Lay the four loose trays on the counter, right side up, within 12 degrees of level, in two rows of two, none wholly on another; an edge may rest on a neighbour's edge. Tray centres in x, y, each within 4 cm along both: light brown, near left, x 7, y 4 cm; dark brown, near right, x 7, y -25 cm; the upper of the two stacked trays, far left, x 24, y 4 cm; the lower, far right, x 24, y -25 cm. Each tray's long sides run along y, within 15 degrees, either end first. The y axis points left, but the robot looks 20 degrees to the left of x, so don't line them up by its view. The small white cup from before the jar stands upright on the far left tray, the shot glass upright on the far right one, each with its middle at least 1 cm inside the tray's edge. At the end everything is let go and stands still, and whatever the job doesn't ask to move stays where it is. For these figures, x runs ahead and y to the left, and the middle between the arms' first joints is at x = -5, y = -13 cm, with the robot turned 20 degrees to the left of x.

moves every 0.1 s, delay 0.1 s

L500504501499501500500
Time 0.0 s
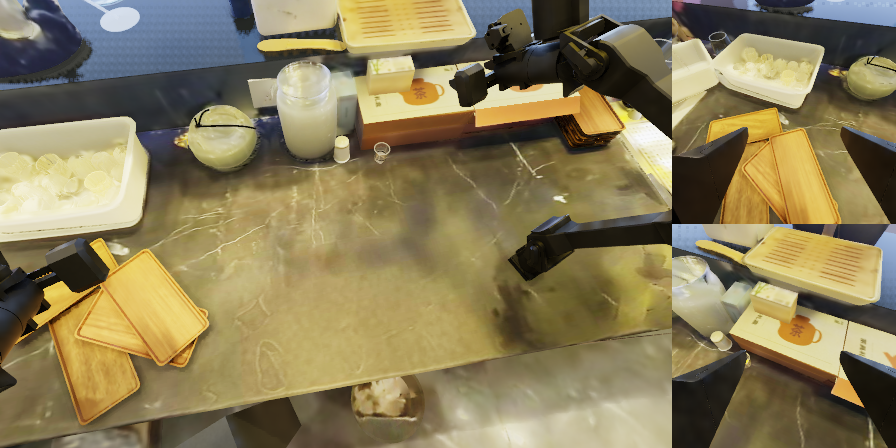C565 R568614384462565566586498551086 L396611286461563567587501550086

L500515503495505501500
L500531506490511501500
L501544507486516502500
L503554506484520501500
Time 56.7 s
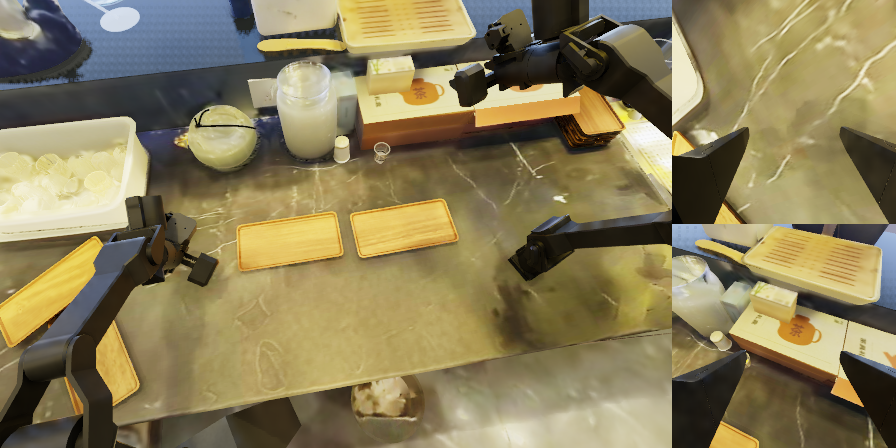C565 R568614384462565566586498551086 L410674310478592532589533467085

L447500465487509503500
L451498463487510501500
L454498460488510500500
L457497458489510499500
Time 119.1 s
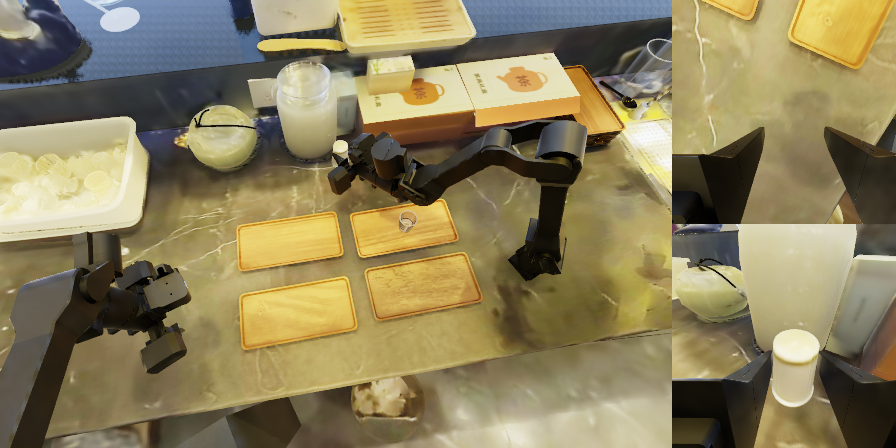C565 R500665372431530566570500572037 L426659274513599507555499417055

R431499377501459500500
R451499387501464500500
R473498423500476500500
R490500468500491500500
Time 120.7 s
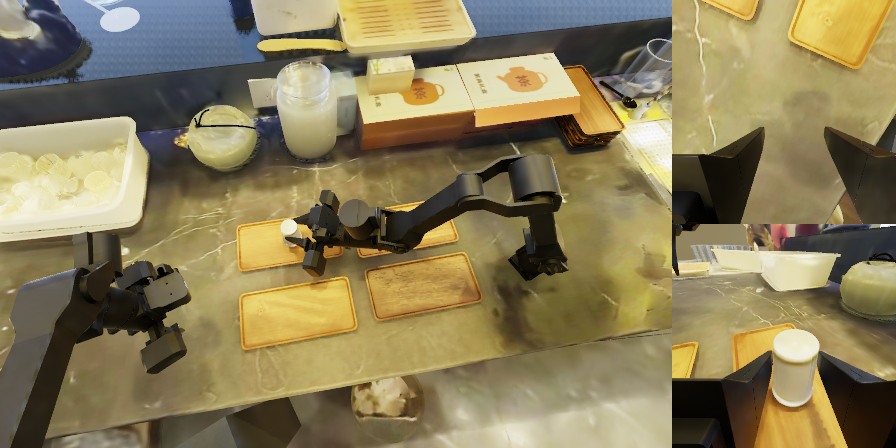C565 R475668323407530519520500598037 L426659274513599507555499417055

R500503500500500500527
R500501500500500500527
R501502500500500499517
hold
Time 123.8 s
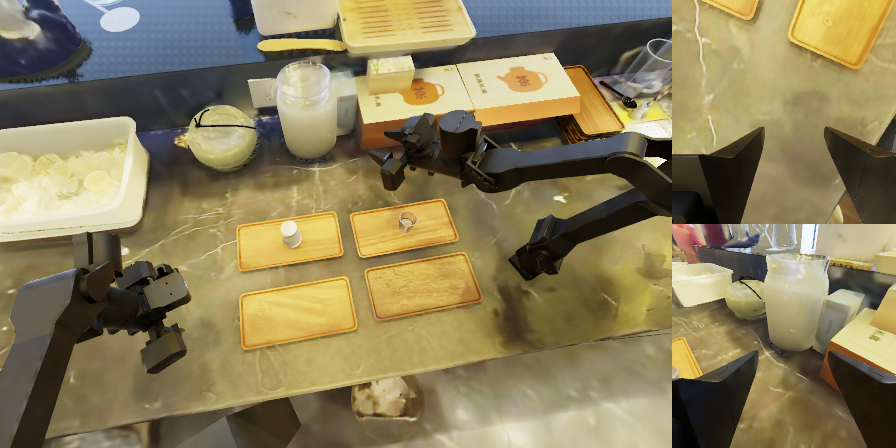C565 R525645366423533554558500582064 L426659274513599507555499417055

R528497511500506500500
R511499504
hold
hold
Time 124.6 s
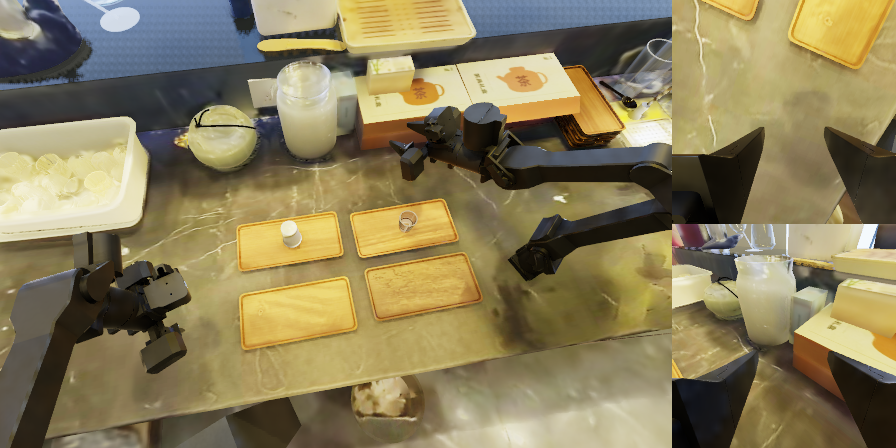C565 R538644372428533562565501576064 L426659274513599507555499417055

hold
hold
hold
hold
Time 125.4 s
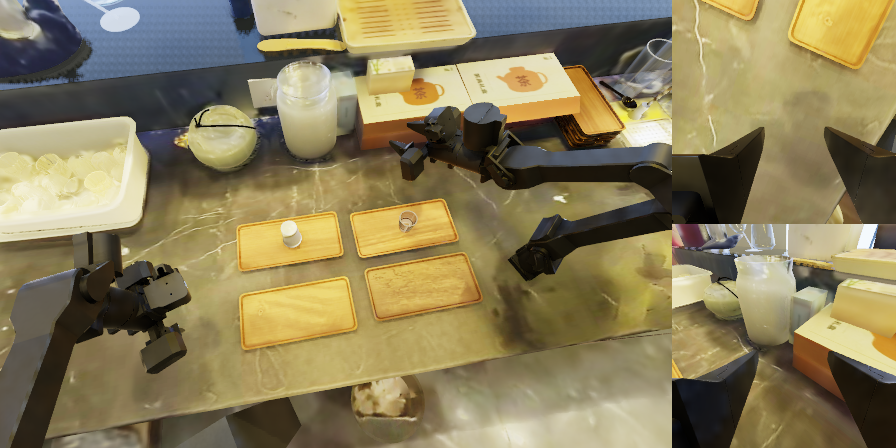C565 R538644372428533562565501576064 L426659274513599507555499417055

done
